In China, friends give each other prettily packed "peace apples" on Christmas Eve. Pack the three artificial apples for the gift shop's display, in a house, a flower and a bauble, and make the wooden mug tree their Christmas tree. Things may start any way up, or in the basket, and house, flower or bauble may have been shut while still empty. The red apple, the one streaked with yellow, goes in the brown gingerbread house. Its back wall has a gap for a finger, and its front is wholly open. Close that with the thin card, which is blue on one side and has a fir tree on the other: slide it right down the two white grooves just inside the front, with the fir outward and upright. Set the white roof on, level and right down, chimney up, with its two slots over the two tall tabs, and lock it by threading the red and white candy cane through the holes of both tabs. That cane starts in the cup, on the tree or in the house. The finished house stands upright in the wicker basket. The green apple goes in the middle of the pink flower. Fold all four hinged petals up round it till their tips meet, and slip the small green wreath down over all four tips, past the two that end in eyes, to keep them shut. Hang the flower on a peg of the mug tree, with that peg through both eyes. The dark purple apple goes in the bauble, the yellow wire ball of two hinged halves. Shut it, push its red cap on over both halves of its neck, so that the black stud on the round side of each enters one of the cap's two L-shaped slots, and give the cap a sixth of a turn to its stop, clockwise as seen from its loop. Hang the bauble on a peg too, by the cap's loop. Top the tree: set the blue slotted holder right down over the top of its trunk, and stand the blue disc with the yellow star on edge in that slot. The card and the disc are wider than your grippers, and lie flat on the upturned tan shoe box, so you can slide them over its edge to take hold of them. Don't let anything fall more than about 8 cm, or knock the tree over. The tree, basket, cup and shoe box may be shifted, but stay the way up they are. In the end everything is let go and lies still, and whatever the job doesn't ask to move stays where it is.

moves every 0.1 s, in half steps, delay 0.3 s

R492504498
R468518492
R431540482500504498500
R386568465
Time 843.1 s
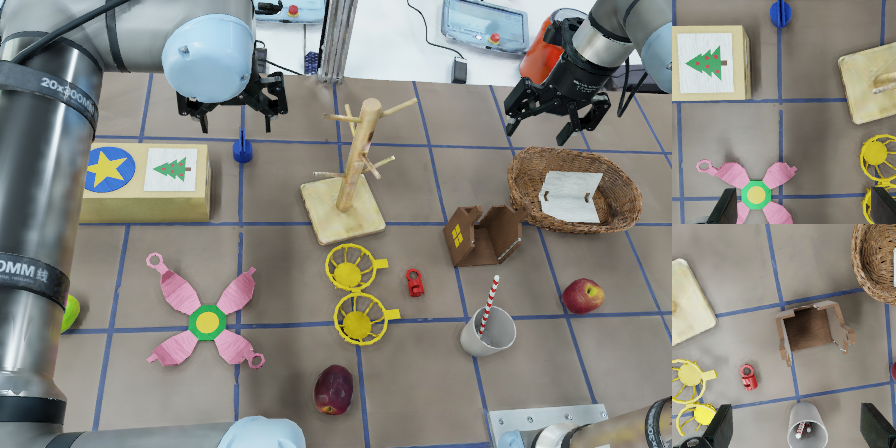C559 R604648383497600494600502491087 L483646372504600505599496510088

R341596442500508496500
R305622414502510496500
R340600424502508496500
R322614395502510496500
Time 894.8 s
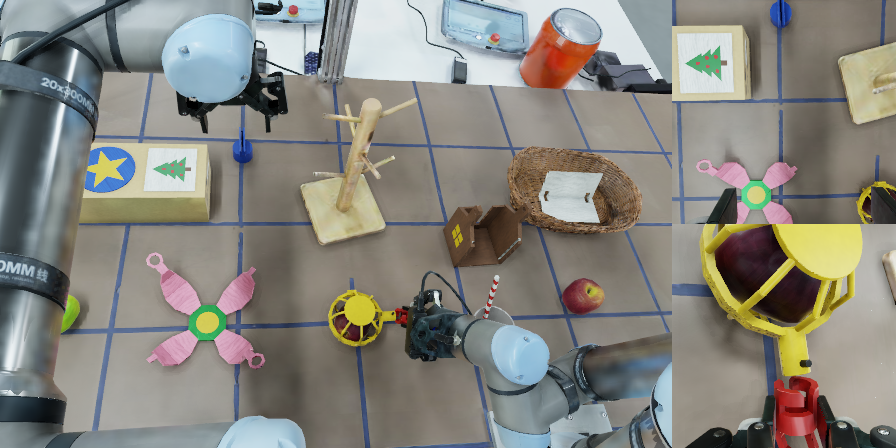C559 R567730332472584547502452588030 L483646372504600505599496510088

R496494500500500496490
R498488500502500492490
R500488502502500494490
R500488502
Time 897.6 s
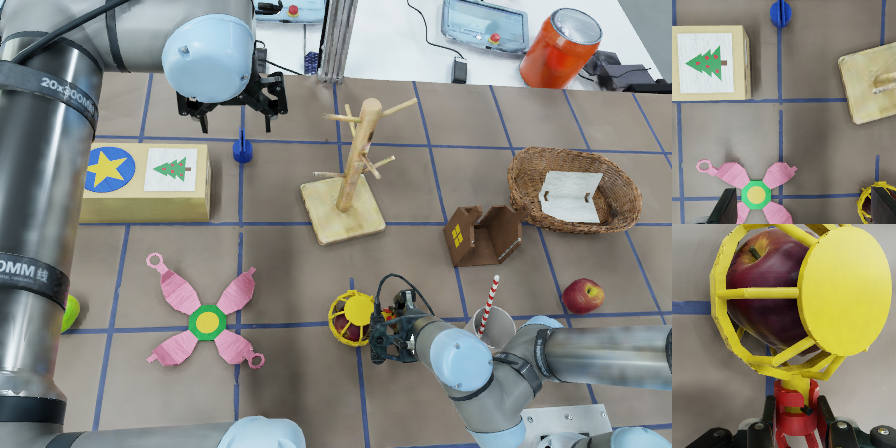C559 R561728331494586550489449586030 L483646372504600505599496510088

R496498500
hold
hold
hold
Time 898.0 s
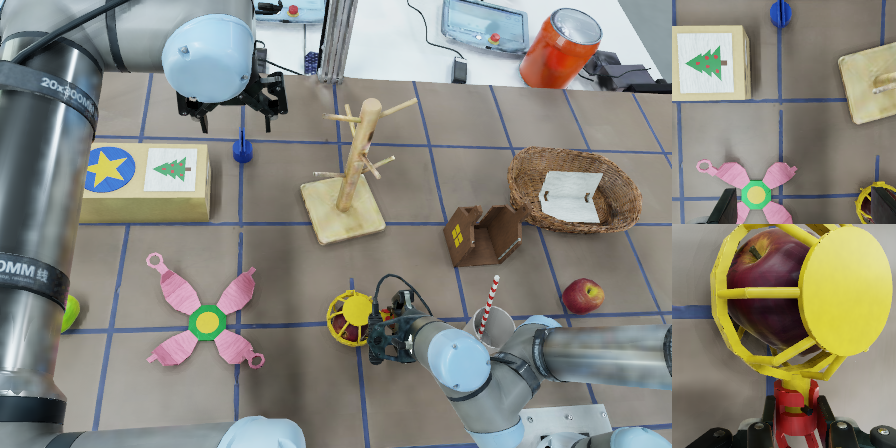C559 R560728331494586550489449586030 L483646372504600505599496510088

hold
R500500502484500499490
R500500500468500496490
R500500500454500495490
R502500500444500493490
R502498498438500492490
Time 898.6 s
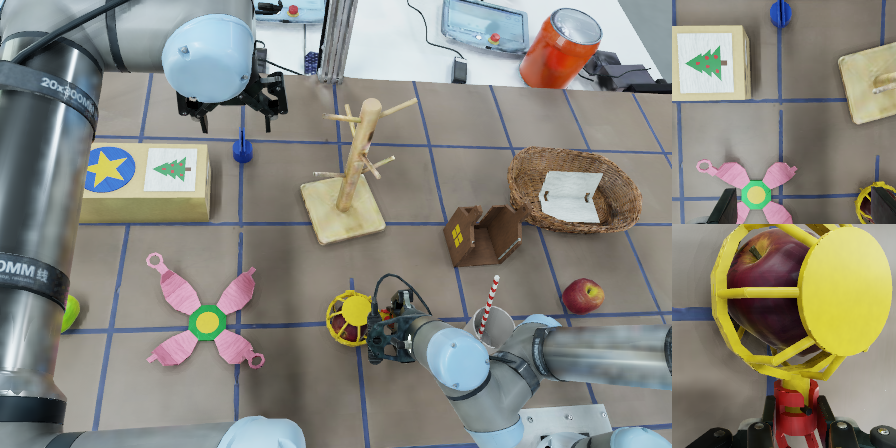C559 R560728331494589545489454588030 L483646372504600505599496510088

R502498498436500492490
R502498496436500492490
R502498496434500492490
R502498496434500492490
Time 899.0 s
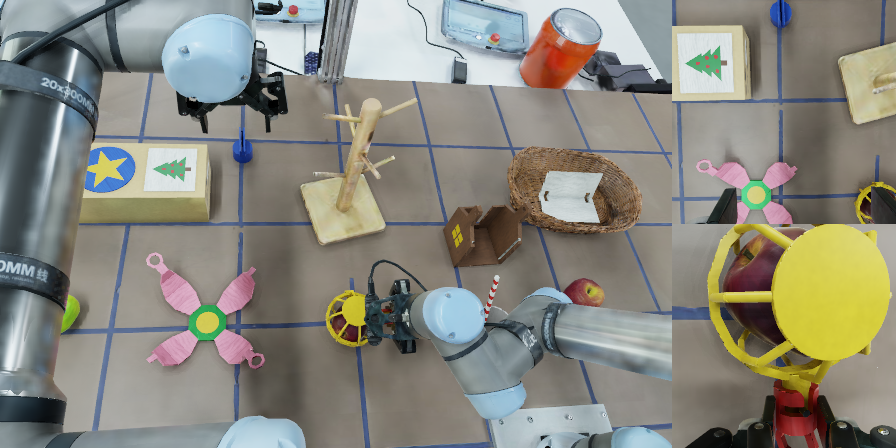C559 R560728331498597522488477597030 L483646372504600505599496510088

R502498496434500492490
R502500498434500492490
R502500498434502492490
R502500498434502492490
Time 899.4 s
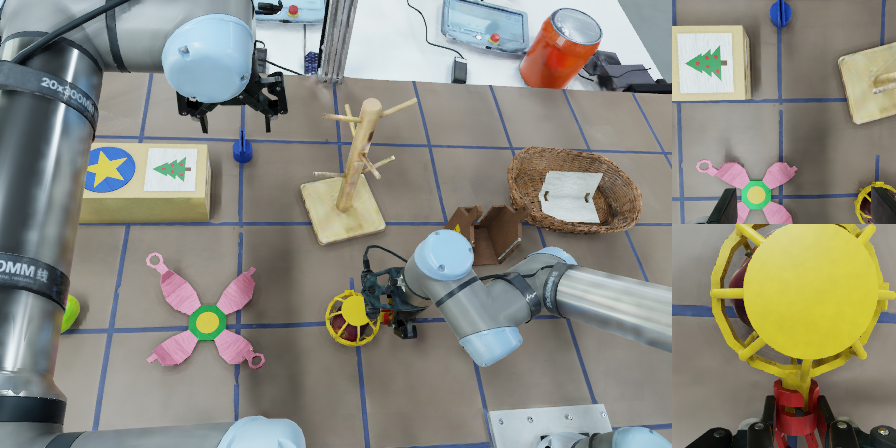C559 R560728331501600499487501599030 L483646372504600505599496510088

R500500498434502492490
R500500498434500492490
R500500498436500492490
R500500498450500495490
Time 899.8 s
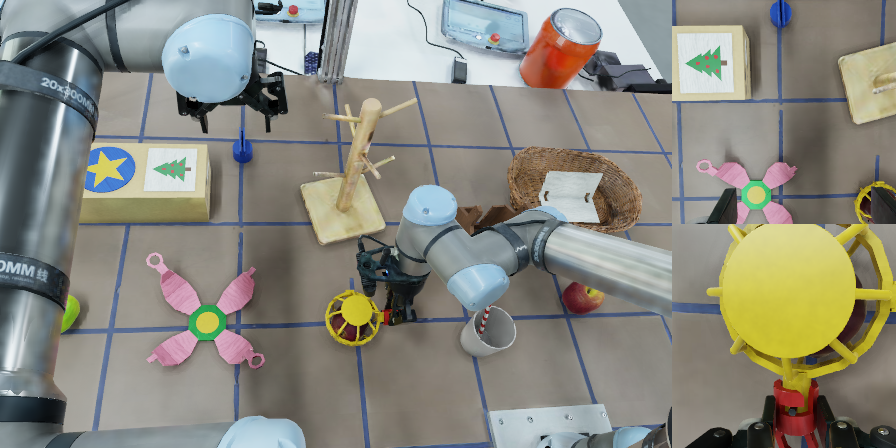C559 R560728331504596472488528595030 L483646372504600505599496510088

R502500498466500496490
R502488500480500497490
R502476500490500499490
R500466500
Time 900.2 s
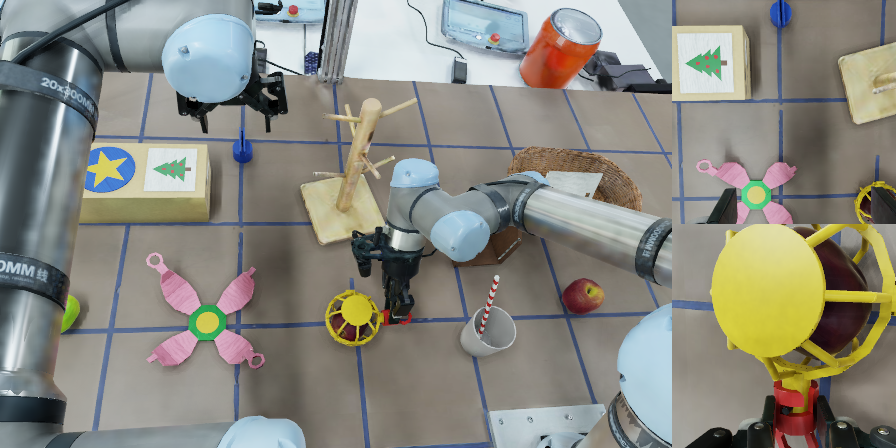C559 R560728330507586449490551585030 L483646372504600505599496510088

R500460500
R500464500
R500462502
R500460502
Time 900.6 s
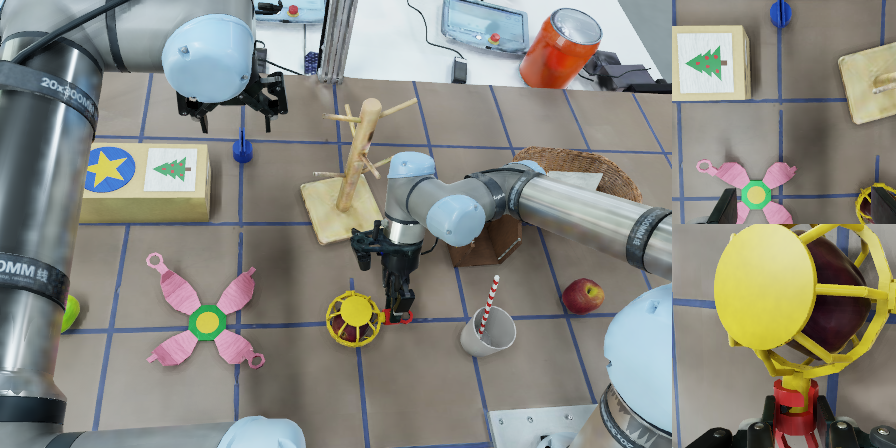C559 R560724330507584446490554583030 L483646372504600505599496510088

R500456502
R500454500
R500462500
R500472500
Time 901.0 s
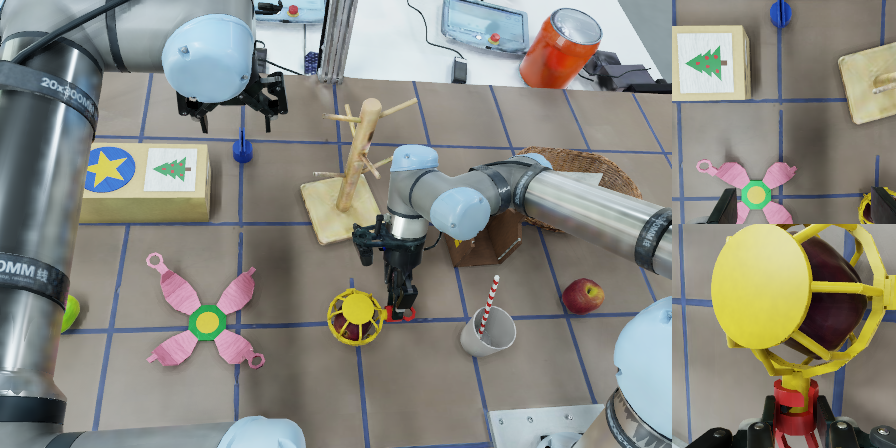C559 R560720330507584446490554583030 L483646372504600505599496510088

R500484500
R500492500
R500496502
hold
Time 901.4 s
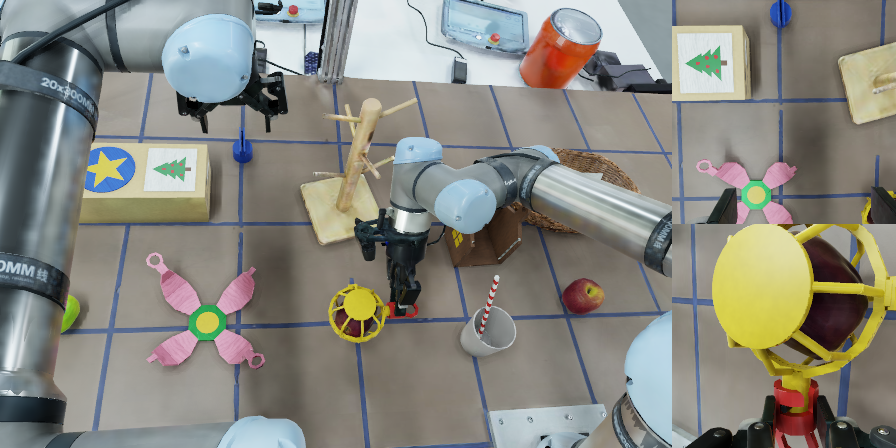C559 R560716330507584446490554583030 L483646372504600505599496510088

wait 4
R502502502504496500490
R505508510512484499490
R511514525524468497490
R514518541536446496490
R514514563551426493490
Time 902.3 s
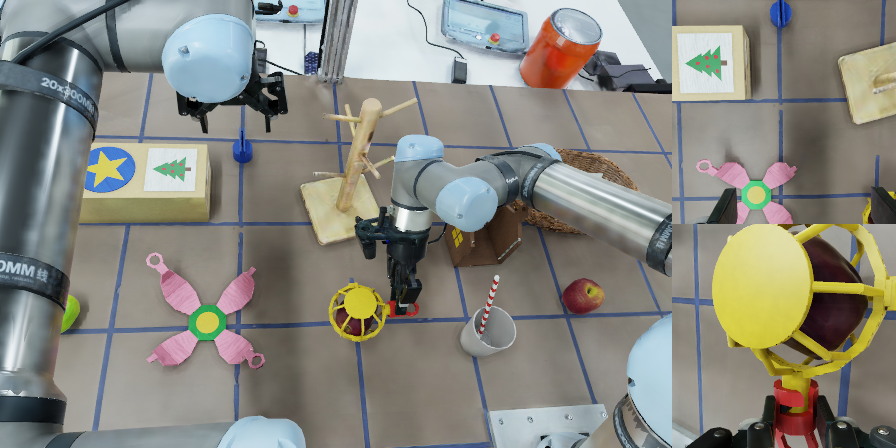C559 R560715331507585447489553584030 L483646372504600505599496510088

R509504585563410490490
R500484604573398484490
R485456617581390479490
R471422622588390473490
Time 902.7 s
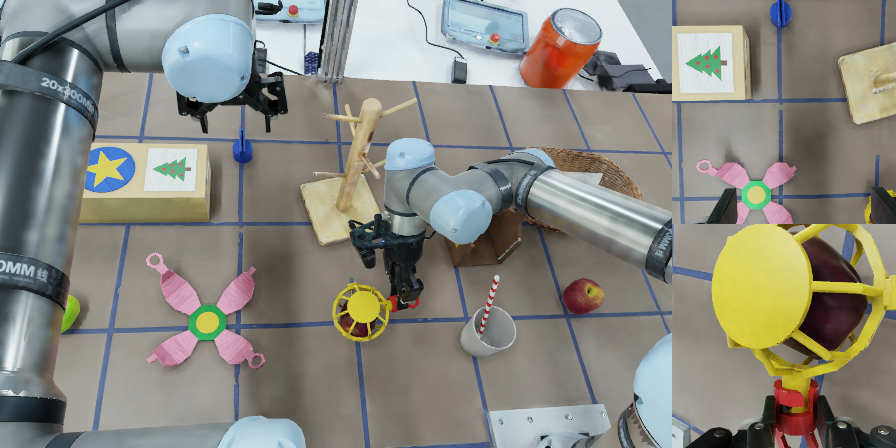C559 R562717336519592465469539587030 L483646372504600505599496510088

R459388618590394469490
R450358603588402465490
R449338581586414463490
R451332557580428465490
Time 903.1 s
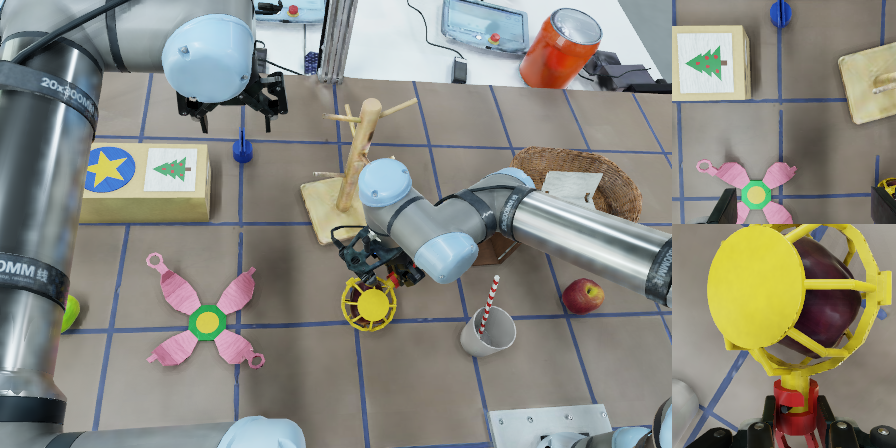C559 R560712351533594511434515573030 L483646372504600505599496510088

R458338536570444468490
R467358518558458473490
R478390507543472481490
R486428499527482488490
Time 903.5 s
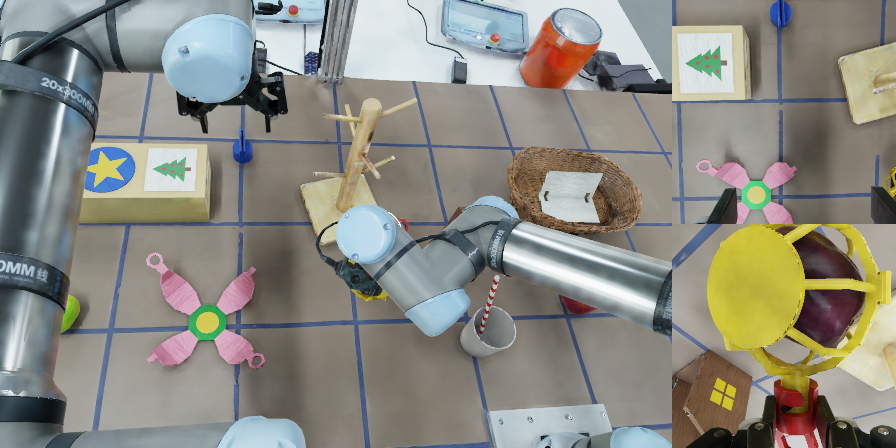C559 R554691361534575557412504547030 L483646372504600505599496510088

R492458498516490493490
R496480498508496494490
R498492498
hold
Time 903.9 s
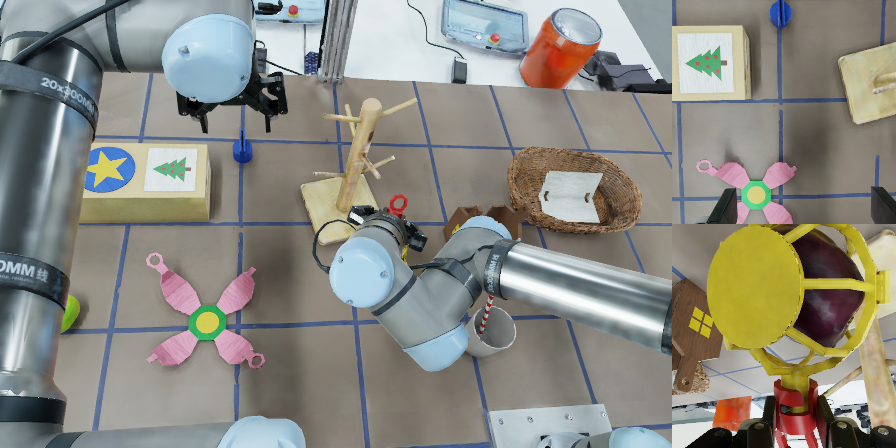C559 R552681362532564570408504539030 L483646372504600505599496510088

hold
hold
R498502502500498500490
R496504506500496500490
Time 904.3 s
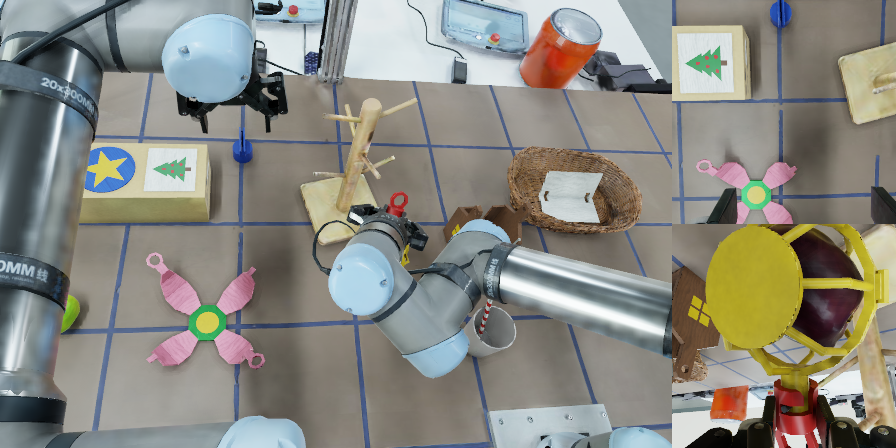C559 R551680362533562571408505538030 L483646372504600505599496510088

R489506513502490500490
R485510519506486500490
R480514527508480500490
R476514533512476499490
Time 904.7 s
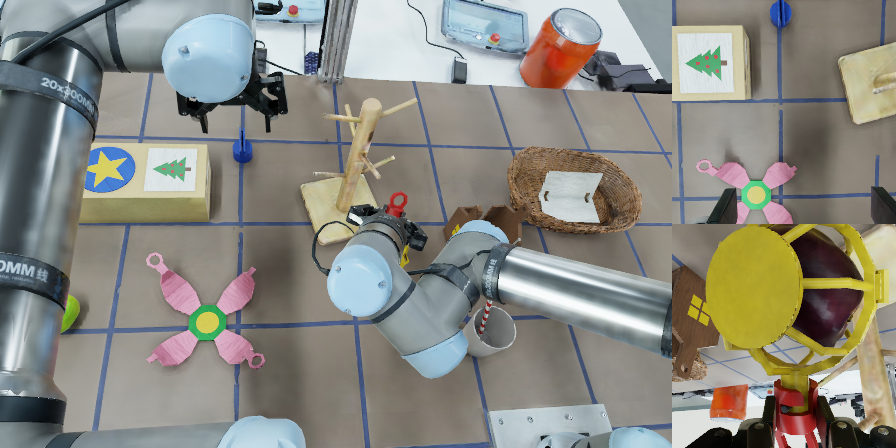C559 R551680362532562572407505537030 L483646372504600505599496510088

R476512537514472499490
R476510537516470497490
R480506535520468495490
R484502533523468491490
